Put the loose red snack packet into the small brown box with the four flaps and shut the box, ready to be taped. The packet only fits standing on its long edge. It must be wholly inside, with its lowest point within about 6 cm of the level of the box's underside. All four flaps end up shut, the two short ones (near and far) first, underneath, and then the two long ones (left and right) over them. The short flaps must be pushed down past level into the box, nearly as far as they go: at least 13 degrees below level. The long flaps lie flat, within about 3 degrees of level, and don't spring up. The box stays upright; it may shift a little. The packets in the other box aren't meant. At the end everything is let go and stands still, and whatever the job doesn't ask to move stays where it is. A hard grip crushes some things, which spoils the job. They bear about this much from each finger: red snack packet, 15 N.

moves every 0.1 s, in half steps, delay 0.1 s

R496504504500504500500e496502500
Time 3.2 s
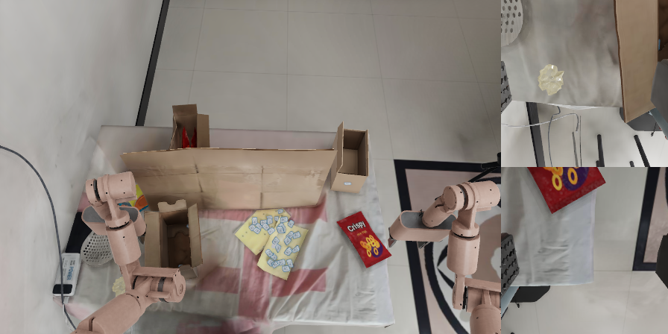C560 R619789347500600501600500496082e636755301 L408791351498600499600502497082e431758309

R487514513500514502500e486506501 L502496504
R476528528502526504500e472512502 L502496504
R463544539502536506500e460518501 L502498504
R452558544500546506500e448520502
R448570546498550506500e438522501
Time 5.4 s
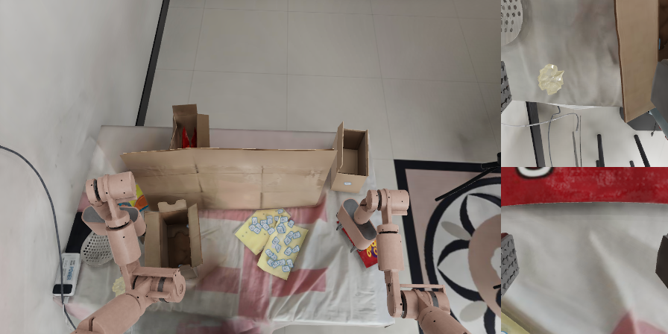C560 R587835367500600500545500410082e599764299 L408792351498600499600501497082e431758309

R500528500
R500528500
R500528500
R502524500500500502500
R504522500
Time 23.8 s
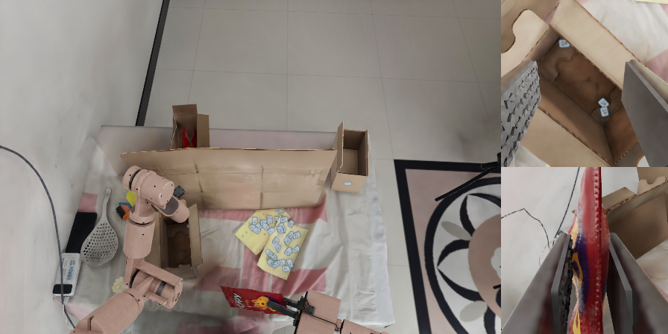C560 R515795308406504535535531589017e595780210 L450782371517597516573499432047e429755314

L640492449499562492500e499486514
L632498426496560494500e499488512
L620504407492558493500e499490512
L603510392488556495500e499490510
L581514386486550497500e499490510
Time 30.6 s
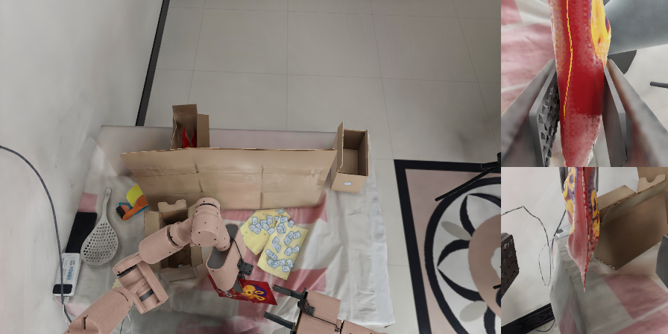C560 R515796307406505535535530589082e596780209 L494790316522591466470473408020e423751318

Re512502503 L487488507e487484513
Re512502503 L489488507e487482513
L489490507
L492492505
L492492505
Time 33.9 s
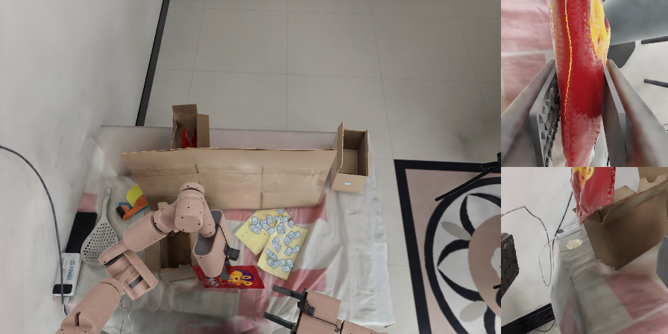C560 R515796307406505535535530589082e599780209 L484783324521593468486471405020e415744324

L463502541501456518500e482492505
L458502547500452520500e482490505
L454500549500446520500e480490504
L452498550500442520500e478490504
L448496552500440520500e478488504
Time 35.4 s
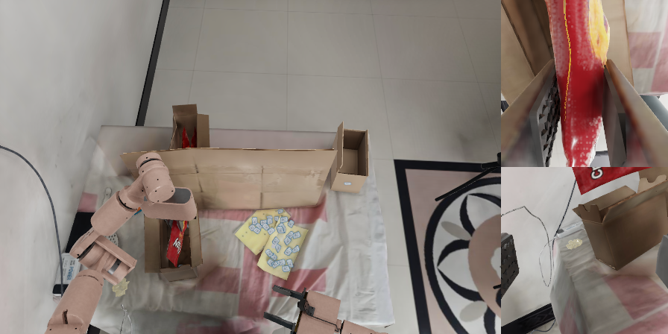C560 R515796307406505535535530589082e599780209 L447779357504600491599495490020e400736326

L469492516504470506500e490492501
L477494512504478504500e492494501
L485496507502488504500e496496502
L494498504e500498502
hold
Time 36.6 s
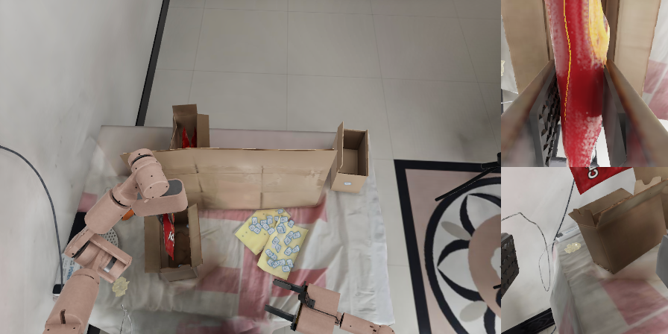C560 R516796315406503534533535588082e599783218 L439777361501600494599500515020e397734327

R524450658488498523500e500516660
R521440640490500521500e499502640
R515452593495500516500e499496592
R505476539500498506500e499496542
R501494508
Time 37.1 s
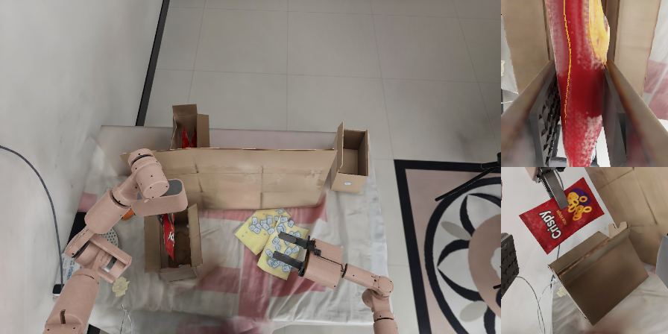C560 R521785347407490534525549584082e599786249 L439777361500600494599500515020e397734327

hold
hold
hold
L500512500498500498500
L496524500496500498500
L494528500
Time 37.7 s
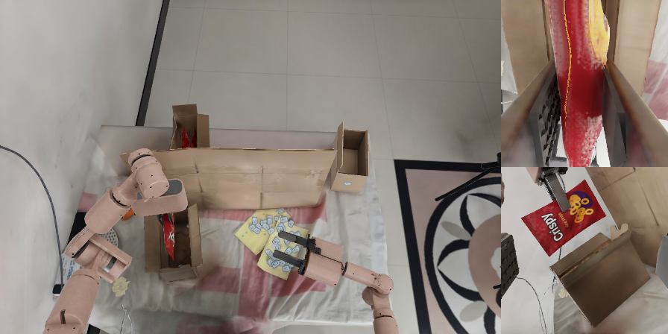C560 R521785347406489534524549584082e599786250 L439778361501600494599500515020e397735326

L494530500496500500500
L496520500
L498520500
L500526500
L500530498
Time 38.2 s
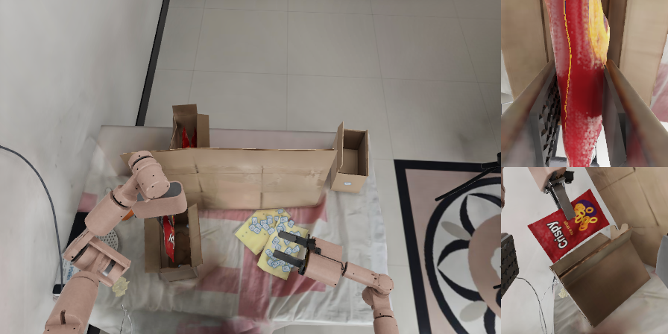C560 R521785347406489534524549584082e599786250 L438783361502600492599500515020e396737325

L500530498
L500524498
L500524498
L500528500
L500530500
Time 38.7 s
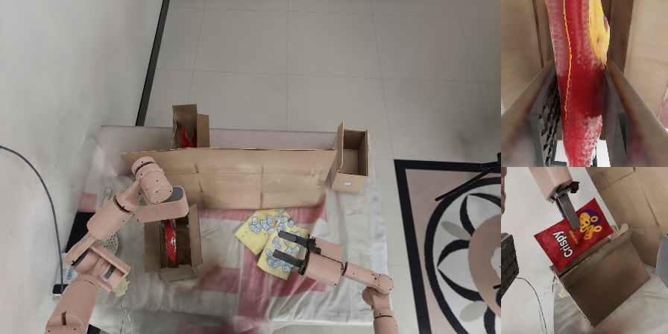C560 R521785347406489534524549584082e599786250 L438791361501600492599500515020e395741323

L500530498
L498524498
L498524498
L500528498
L500530498
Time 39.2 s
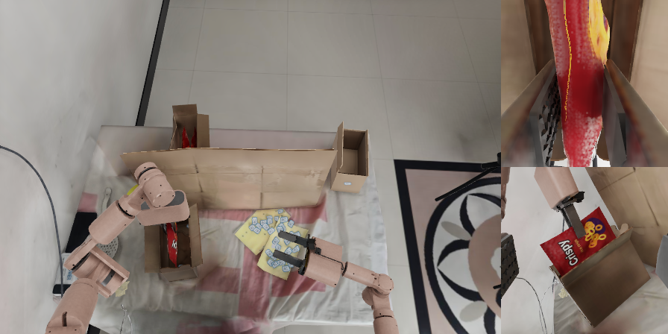C560 R521785347406489534524549584082e599786250 L438798361501600492599500515020e395744321

L500530500
L500530498
L500530498
L500522498
L500522498
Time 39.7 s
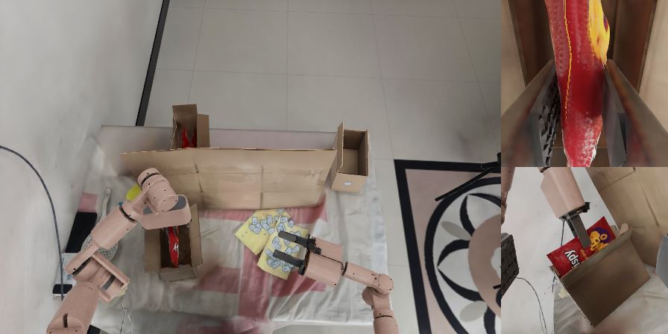C560 R521785347406489534524549584082e599786250 L438805361501600492599500515020e394747319

L500526500
L498530498
L500530498
L500530498
L500530498
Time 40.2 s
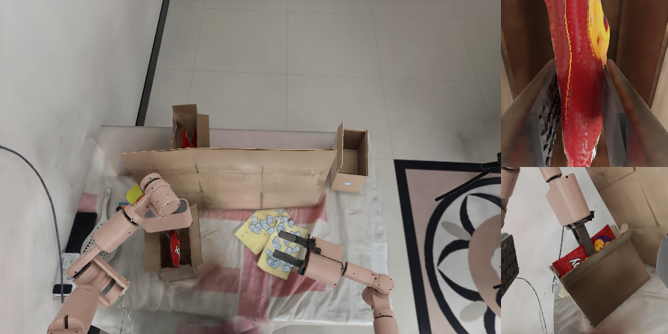C560 R521785347406489534524549584082e599786250 L438811361501600492599500515020e394750317

L500522498
L500522498
L500526500
L500530498
L500530498
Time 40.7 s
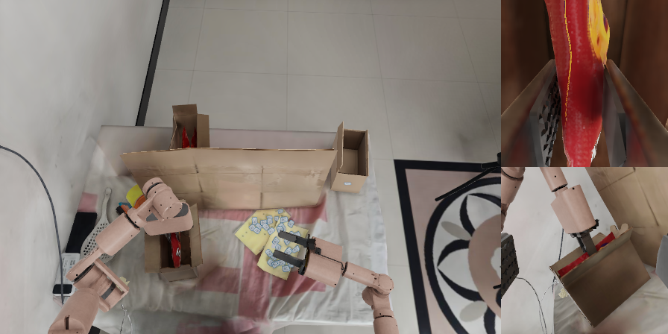C560 R521785347406489534524549584082e599786250 L438818361501600492599500516020e394752315

L500530498
L500530498
L500522498
L500518498
L500520500
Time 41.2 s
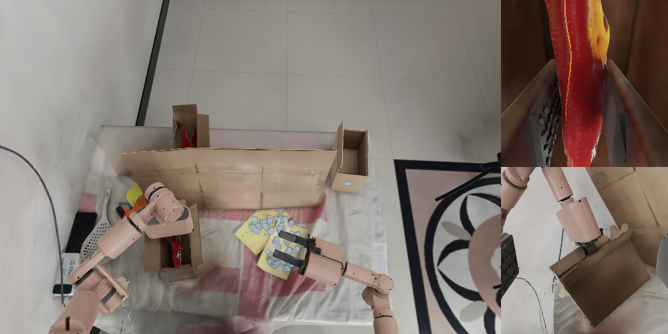C560 R521785347406489534524549584082e599786250 L437825361501600492599500516020e394754314

L500516498
L500510498
L500506500498500500525
L500502500498500500525
L500500500500500500509
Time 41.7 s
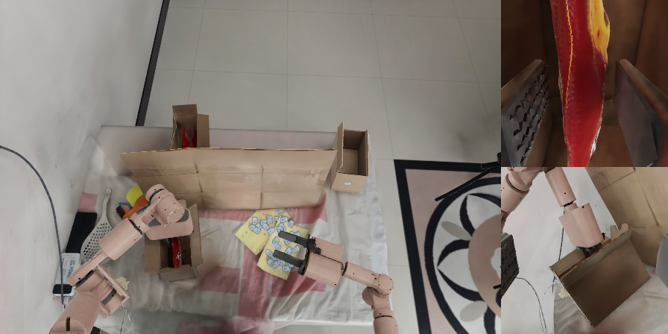C560 R521785347406489534524549584082e599786250 L437828361500600491599501516040e394755313

hold
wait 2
L500476498
L500450500
L500420502496500500500
L500400502490500497500
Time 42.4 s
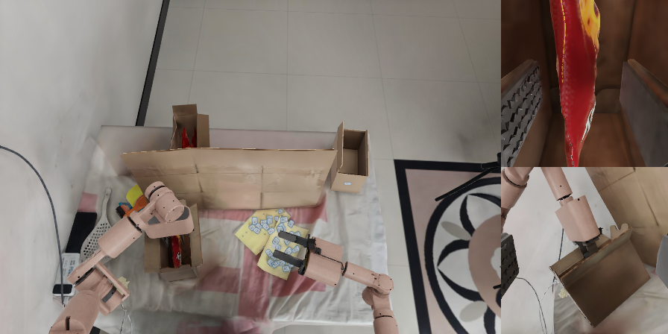C560 R521785347406489534524549584082e599786250 L437821360501599490599501515045e395753315

L505406488486500497500
L508420475486500497500
L507428466486500497500
L507428466486500497500
L505456482492502497500
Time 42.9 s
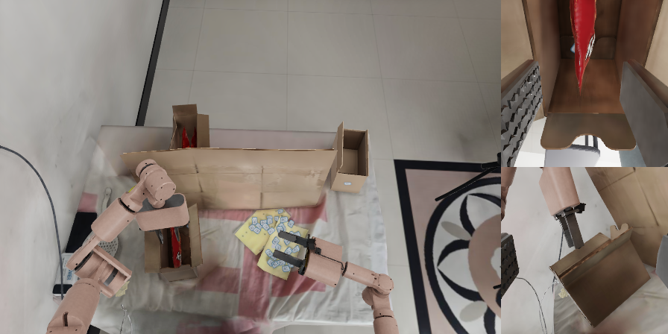C560 R521785347406489534524549584082e599786250 L438800355503597477599501516045e396744321

L502488498
hold
hold
L508506475498500500500e493510491
L523520412490498499500e476532476
L527530358482500499500e463546461
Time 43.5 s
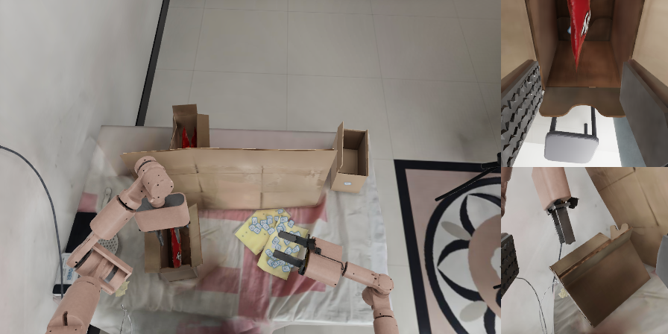C560 R521785347406489534524549584082e599786250 L441796349505596474599500517045e396743322

L516524371484504499500e469538465
L503512438492504499500e483518483
L499504484
hold
hold
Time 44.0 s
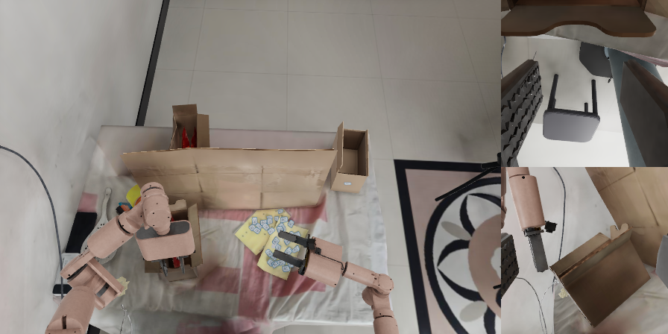C560 R521785347406489534524549584082e599786250 L444800329505594466599500515045e391750316

hold
L498512500
L500524498
L500530496
L500530496
L498522498
L498512506
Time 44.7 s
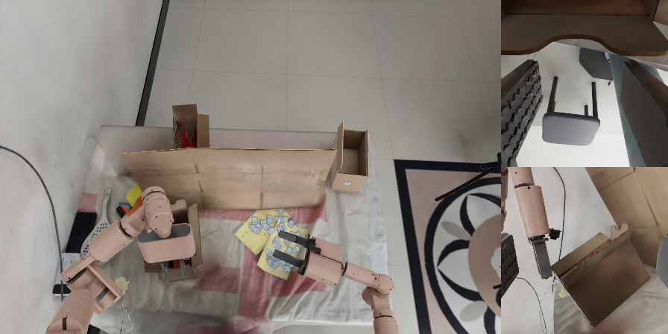C560 R521785347406489534524549584082e599786250 L444805329505594466599500515045e391752315

L497508514
L496504522
L496502526
L496502528
L498502522
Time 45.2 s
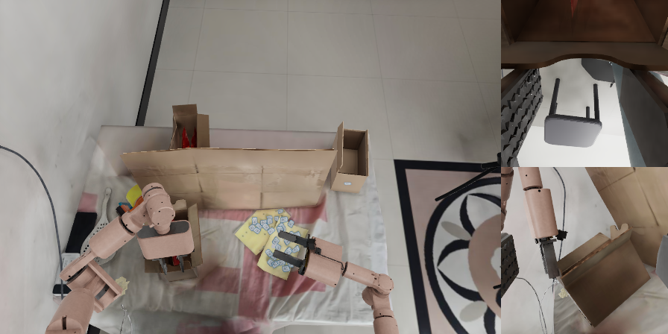C560 R521785347406489534524549584082e599786250 L442808332504594465599501515045e391751315

L498504520
L498506520
L498506520
L499506518
L499504514
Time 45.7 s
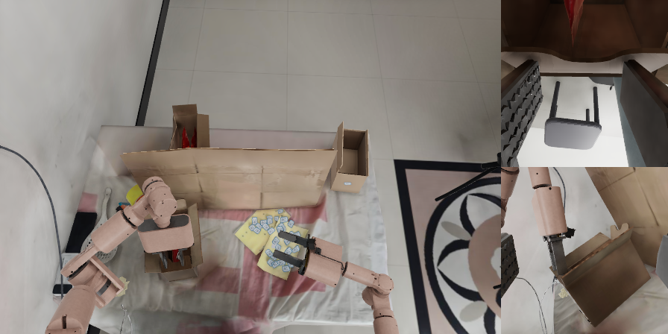C560 R521785347406489534524549584082e599786250 L441809338504594465599501515045e392749317

L497508510
L499512508
L500510506
L500510504
L500510504
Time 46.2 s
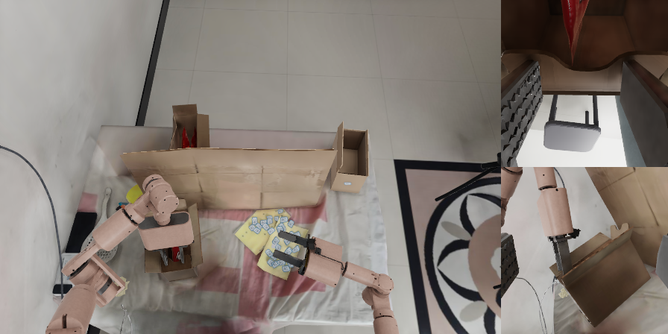C560 R521785347406489534524549584082e599786250 L441811341505594465599501516045e393748318

L500508504
L500508504
L500508504
L500506502
L500506502
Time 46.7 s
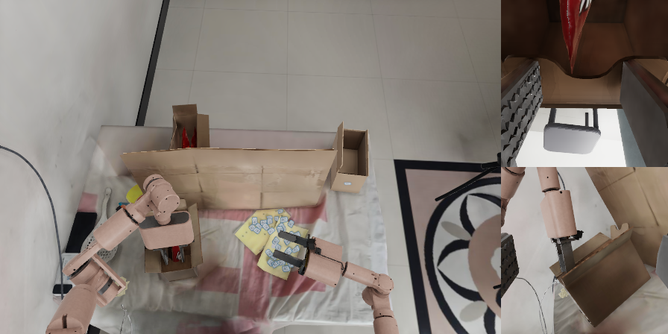C560 R521785347406489534524549584082e599786250 L441813342505594466599501516045e393748318

L500506502
L500504502
L500504502
L500504502
L500504502
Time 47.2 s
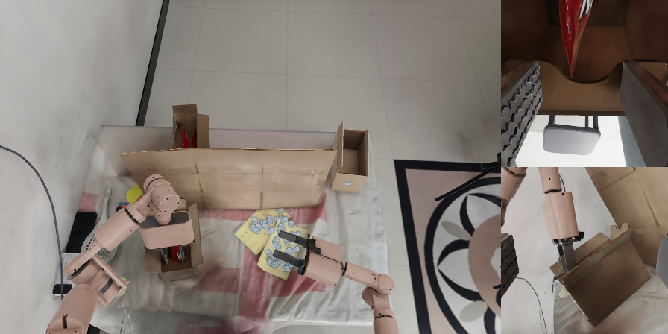C560 R521785347406489534524549584082e599786250 L441814342505594466599501516045e393748318

L500506502
L500506502
L500504502
L500504502
L500504502
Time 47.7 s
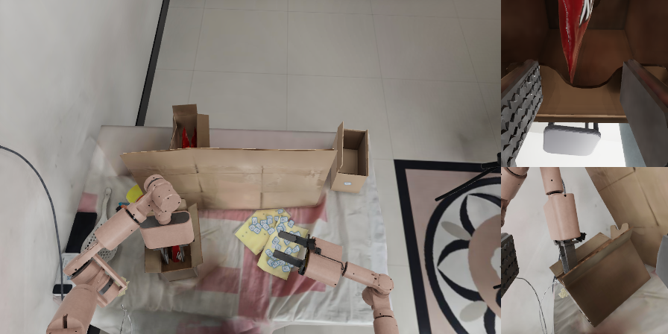C560 R521785347406489534524549584082e599786250 L441816343505594466599501516045e393748318

L500504502
hold
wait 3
L502502500
L502504500
L502504500
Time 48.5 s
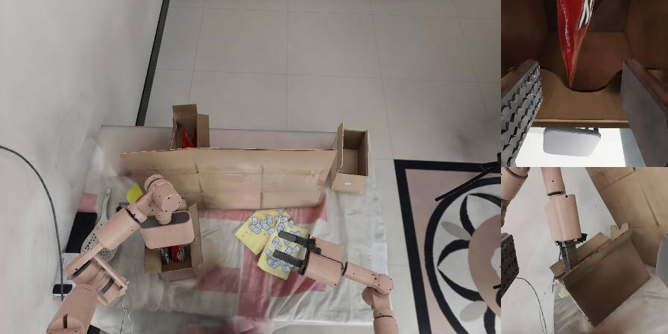C560 R521785347406489534524549584082e599786250 L441816343505594466599501516045e394749318

L502504500
L500506500
L500504498
L500504498
L500504500
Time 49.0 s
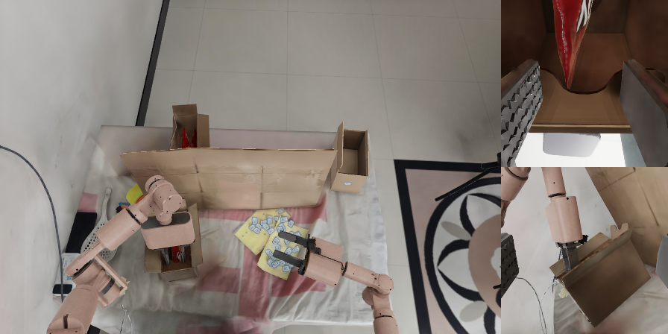C560 R521785347406489534524549584082e599786250 L441817343505594466599501516045e394749318

hold
L500504500
L500506500
hold
L500500500
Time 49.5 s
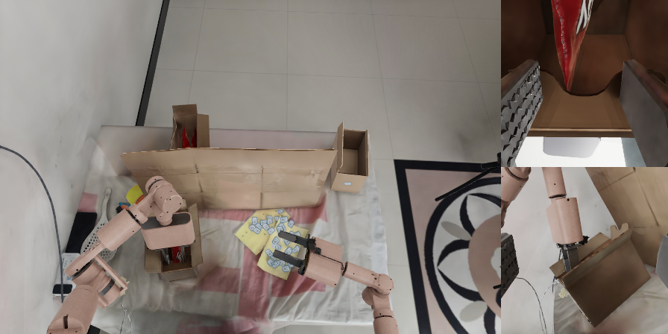C560 R521785347406489534524549584082e599786250 L441818343505594466599501515045e394749317

hold
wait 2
L500476500
L500452500
L489444535500500500462
L479444569500500500462
